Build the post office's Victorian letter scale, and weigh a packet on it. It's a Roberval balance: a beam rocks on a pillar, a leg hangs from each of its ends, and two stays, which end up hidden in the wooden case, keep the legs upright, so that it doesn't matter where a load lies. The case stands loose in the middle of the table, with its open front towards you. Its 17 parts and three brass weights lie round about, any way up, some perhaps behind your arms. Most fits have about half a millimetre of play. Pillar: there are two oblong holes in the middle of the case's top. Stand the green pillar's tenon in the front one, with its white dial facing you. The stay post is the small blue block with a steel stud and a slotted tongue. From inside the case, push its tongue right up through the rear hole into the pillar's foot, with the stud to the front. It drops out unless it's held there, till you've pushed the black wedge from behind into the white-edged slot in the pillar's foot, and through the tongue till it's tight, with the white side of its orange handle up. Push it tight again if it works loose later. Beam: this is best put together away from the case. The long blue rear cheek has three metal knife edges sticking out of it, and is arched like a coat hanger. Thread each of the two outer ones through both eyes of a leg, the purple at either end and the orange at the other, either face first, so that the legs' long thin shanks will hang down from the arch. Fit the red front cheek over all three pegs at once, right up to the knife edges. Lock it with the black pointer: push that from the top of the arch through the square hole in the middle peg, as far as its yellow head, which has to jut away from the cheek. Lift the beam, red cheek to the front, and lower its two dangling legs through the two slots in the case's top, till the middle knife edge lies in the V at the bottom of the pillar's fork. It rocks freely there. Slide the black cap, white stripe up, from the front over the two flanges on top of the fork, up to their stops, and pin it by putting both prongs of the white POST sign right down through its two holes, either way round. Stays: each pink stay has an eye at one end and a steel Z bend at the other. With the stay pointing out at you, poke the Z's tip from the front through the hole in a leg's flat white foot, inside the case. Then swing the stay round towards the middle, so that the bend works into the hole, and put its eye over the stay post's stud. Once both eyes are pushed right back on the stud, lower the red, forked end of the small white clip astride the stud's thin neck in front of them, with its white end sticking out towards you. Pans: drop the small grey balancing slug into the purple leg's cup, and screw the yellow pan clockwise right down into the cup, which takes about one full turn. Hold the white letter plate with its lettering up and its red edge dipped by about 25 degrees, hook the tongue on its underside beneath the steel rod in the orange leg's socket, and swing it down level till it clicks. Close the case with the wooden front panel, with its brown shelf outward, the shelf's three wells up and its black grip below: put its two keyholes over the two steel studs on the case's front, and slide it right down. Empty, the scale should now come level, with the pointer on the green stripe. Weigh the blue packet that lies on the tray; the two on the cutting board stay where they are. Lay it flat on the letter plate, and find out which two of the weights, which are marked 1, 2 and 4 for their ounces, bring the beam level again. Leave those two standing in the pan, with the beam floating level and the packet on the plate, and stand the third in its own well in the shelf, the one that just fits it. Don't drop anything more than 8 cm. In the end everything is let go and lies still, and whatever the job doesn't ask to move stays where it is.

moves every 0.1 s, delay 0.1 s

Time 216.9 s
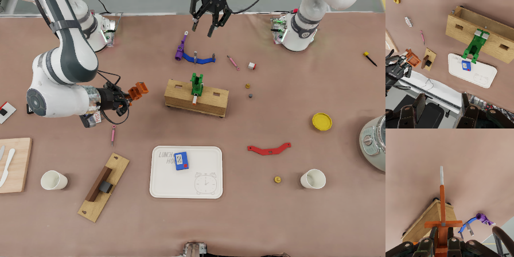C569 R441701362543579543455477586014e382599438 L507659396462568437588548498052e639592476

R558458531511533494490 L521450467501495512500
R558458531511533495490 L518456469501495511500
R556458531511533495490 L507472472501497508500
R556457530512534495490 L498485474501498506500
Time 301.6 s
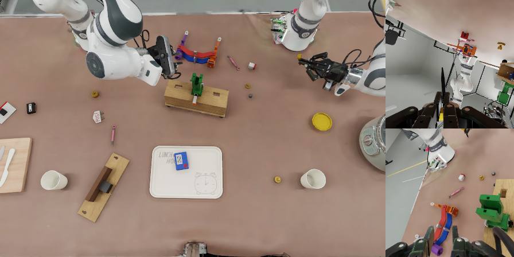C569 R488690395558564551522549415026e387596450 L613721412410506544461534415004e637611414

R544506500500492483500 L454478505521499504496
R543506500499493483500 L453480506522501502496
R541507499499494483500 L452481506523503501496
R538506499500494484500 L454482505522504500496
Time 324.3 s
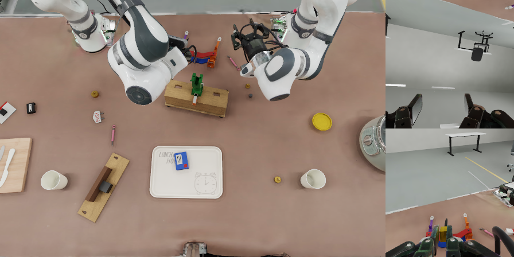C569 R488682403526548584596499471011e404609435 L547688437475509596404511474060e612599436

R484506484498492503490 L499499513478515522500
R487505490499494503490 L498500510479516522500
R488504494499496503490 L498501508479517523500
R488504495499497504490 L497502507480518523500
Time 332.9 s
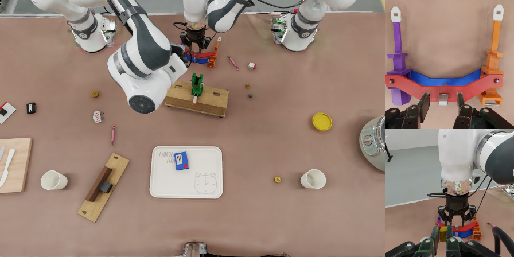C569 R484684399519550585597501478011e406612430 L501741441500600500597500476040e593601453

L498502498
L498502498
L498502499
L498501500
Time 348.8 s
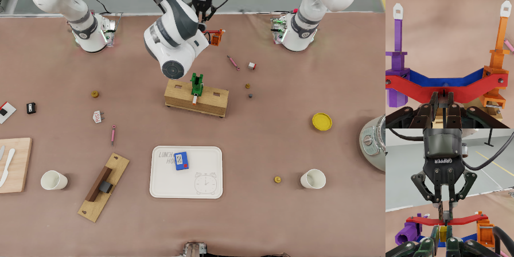C569 R502703436520551583597500477011e409607444 L505712449489586451597500478014e614592469

R504510517
R504511519
R504510518
R503507514
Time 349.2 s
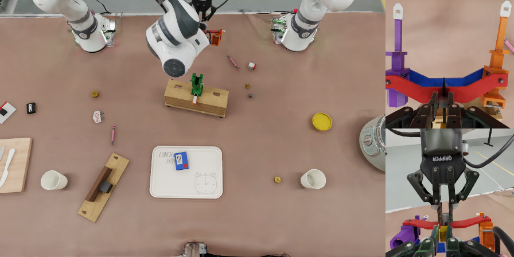C569 R503705440520551584597500477011e409607444 L505712449489586451597500477014e614592469

R503507513
R503507513
R503508514
R503508513
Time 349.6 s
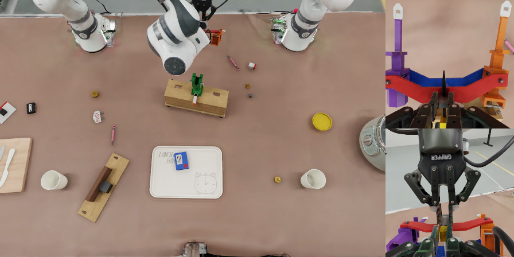C569 R503707442520551584597500476011e409606445 L505712450488586451597500477014e614592469

R503508513
R503508513
R503508513
R502507511
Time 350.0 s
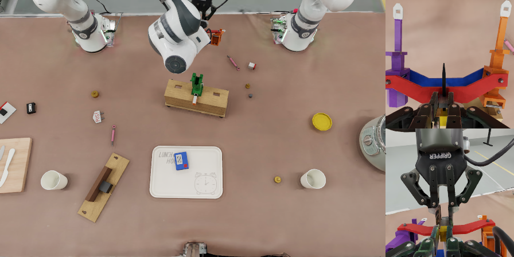C569 R504708444520551584597501476011e409606446 L505712450488586451597500477014e614592469

R502505509
R501504507
R501503506
R501503506
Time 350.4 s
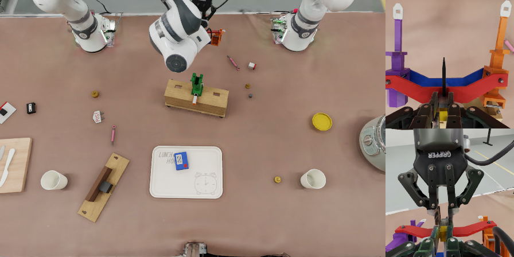C569 R504709445520551583597501476011e409606446 L505712449489586451597500478014e614592469

R500503505
R500502505
R500502503
R500501503
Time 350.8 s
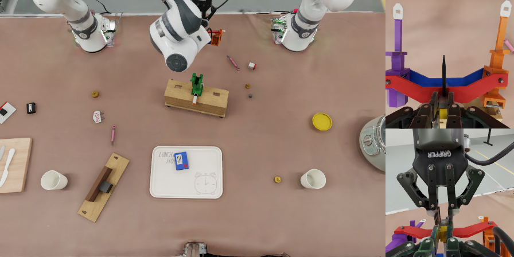C569 R505709446520552583597500476011e409606446 L505712449489586451597500478014e614592469

R500501503
R500501503
R500501503
R500501503
R500501502
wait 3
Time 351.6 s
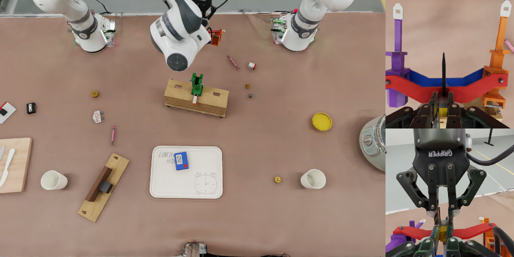C569 R505709447520552583597500477011e410606447 L505712449488586451597500478014e614592469

R500500500501499500514
R500500500501499500508
R500500500501499500508
hold
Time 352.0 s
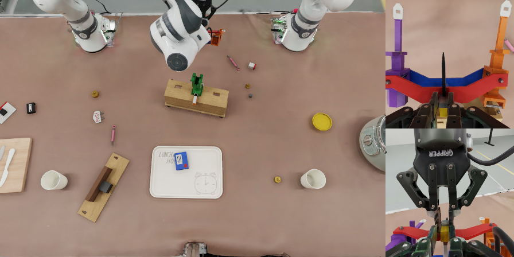C569 R504709447519552583597500478019e410606447 L505712449489586451597500478014e614592469

R501499497
R502498497
R502499497
R503499498
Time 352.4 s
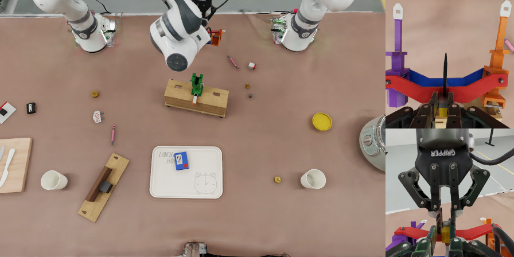C569 R504709447519551584598500478019e410606447 L505712449489586451597500478014e614592469

R503499498
R503499498
R503499498
R503499498
R503499497
R503500498
R503501498
R502501499
R502502499
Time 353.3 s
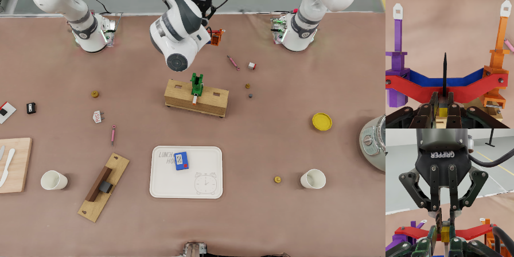C569 R504709447519551584598499478019e410607447 L505712449489586451597500478014e614592469

R502502499
R502502499
R502502499
R502502499
R502502499
R501501499
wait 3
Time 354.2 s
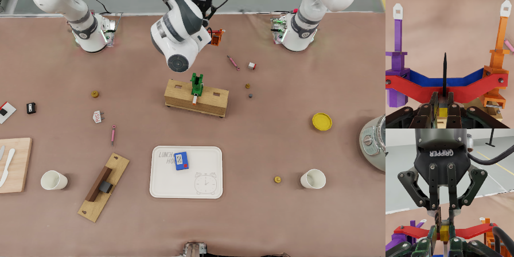C569 R505709447519551584598500478019e410607446 L505712449489586451597500478014e614592469

hold
R499496495500501500540
R498494491500501500540
R496490485500501500540
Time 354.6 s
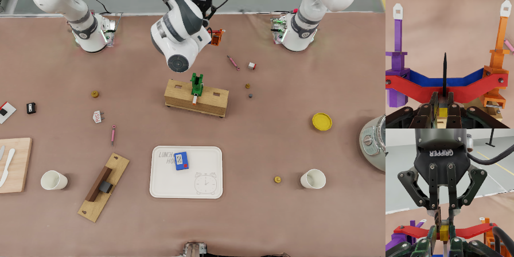C569 R505709446519551584598499478031e410607446 L505712449489586451597500478014e614592469

R495488481500500500532
R493485476500500501521
R490483472499500501509
R482486474499504505500
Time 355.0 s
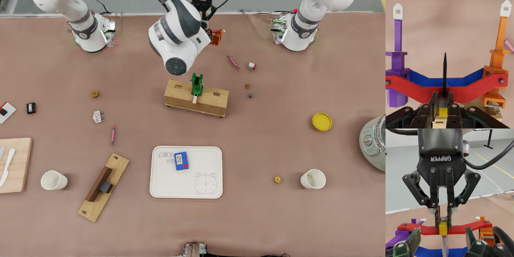C569 R504705442521550584597498477064e410607445 L505712449489586451597500478014e614592469

R473489477498507510500
R461491482498512515500
R451488487497516518500
R441486489498520521500
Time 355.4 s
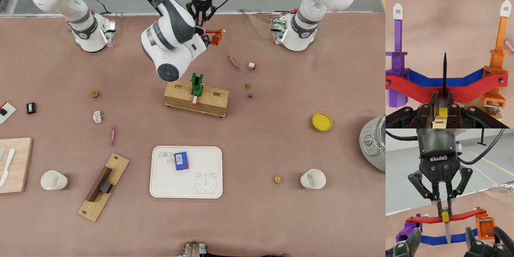C569 R500703433523551583595506469064e406606444 L505712449489586451597500478014e614592469

R435484490497523522500
R431484490497525523500
R430486491498526523500
R430487492499527523500 L501493496496500501490
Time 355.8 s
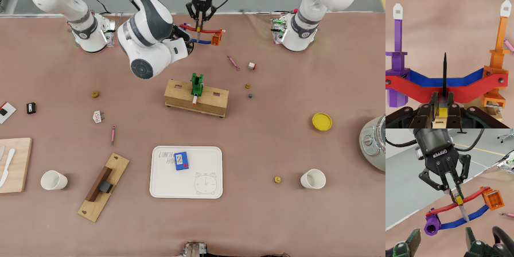C569 R485700428530556577582526450064e395599449 L505712449489586451597500478014e614592470

R431489493499527522500 L502486491492500502490
R432491492499527522500 L503475485486500503490
R433492492500527522500 L504468482481500504490
R433493492500528521500 L505464480479500505490
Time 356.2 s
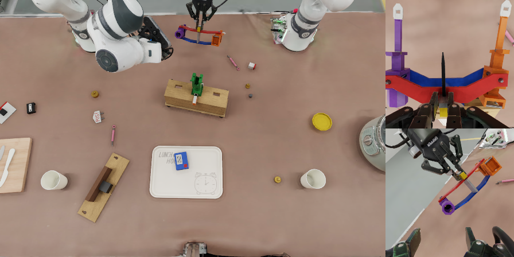C569 R468696423536562570558544431064e379593455 L505708445487582443597500477014e615592470

R434494492500528521500 L505463480478500506490
R434496492501528520500 L506465479478500506490
R435496492501528520500 L506467479478501505490
R436498491501528520500 L505470478478501505490
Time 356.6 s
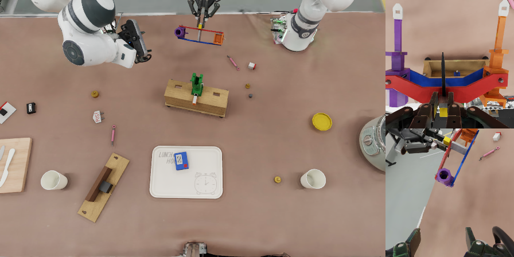C569 R451695418541567562527556422064e366591463 L507697438483565426598500478014e619592472

R437499491501528519500 L505473478478501505490
R438501491501529519500 L504476478478501505490
R438502491502529519500 L504479477478501505490
R438504490502529518500 L503483477478501505490
